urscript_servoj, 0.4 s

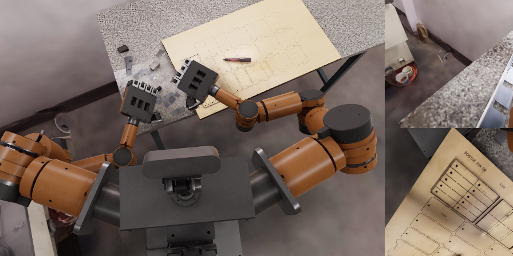R joints 139 -79 12 94 -37 -51 -112, 390 -33 107, 13 -3 -99, -96 -27 -11, 48, tips -96 -75 148, -102 -123 151, -78 -140 150, -37 -90 44, -19 -109 35. L joints -92 -89 -34 94 -91 62 -58, 390 173 38, 27 31 -91, 92 21 34, 43, tips -95 77 146, -98 119 151, -74 136 149, -37 90 43, -19 109 34. Camera -159 -22 1264, 31 -1 -95, -9 -100 -1
servoj([2.4184, -1.3768, 0.2099, 1.6492, -0.6538, -0.8886, -1.9514]) # right
rq_move(174) # right
set_thumb([-0.096, -0.075, 0.148]) # right
set_index([-0.102, -0.123, 0.151]) # right
set_middle([-0.078, -0.140, 0.150]) # right
set_ring([-0.037, -0.090, 0.044]) # right
set_little([-0.019, -0.109, 0.035]) # right
servoj([-1.6142, -1.5461, -0.6016, 1.6354, -1.5828, 1.0757, -1.0175]) # left
rq_move(183) # left
set_thumb([-0.095, 0.077, 0.146]) # left
set_index([-0.098, 0.119, 0.151]) # left
set_middle([-0.074, 0.136, 0.149]) # left
set_ring([-0.037, 0.090, 0.043]) # left
set_little([-0.019, 0.109, 0.034]) # left

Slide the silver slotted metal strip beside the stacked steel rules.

rq_move(177) # right
set_ring([-0.037, -0.090, 0.043]) # right
servoj([-1.5855, -1.5853, -0.5282, 1.6201, -1.5706, 1.2098, -0.9969]) # left
rq_move(184) # left
set_index([-0.099, 0.119, 0.151]) # left
set_ring([-0.037, 0.091, 0.043]) # left
